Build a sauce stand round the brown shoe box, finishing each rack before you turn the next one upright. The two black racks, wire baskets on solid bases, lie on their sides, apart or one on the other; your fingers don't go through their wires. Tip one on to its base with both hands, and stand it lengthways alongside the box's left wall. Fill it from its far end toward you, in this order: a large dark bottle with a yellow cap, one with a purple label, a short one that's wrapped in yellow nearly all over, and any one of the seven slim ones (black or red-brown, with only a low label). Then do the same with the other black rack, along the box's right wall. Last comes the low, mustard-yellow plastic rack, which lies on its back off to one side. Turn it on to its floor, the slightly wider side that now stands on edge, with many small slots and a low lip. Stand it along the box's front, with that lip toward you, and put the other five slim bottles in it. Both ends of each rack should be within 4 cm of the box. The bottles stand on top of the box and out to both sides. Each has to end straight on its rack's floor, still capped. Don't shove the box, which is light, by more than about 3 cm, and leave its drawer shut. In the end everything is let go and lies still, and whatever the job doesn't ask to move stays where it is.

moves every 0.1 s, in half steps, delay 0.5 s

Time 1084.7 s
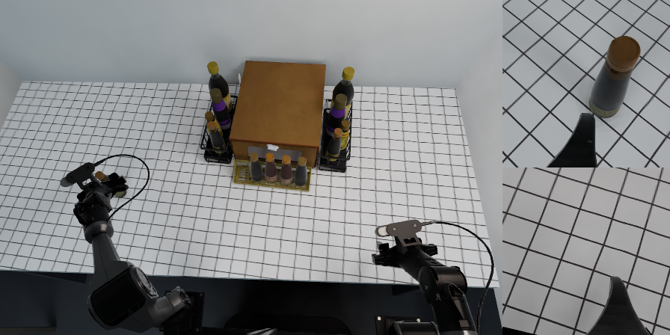C564 R562715295489586549599503517050 L366713344461572558584501555069

hold
hold
hold
hold
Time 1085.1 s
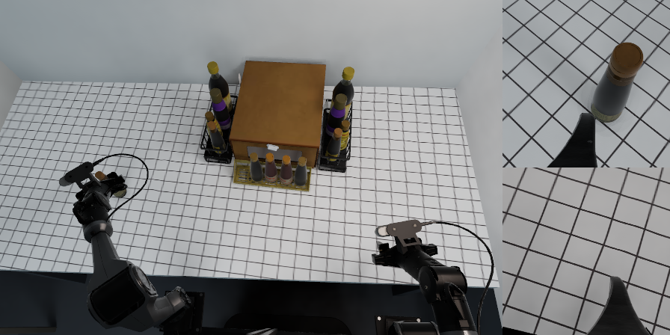C564 R562715295489586549599503517050 L365712345461571558584501555069

L490516515
L477532531
L470544539
L472544539
L478538535
L488522521
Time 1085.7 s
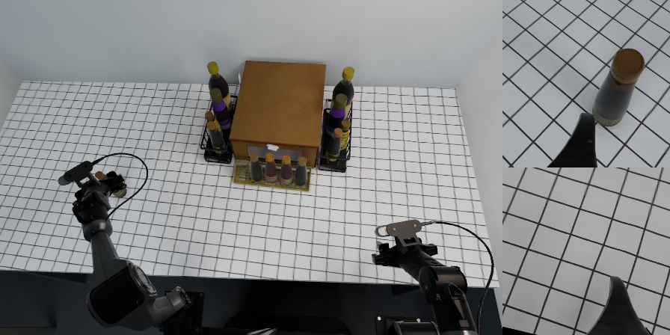C564 R562715295489586549599503517050 L364712345460571558584502555069

L492516519
L492514517
L492514519
L494514517
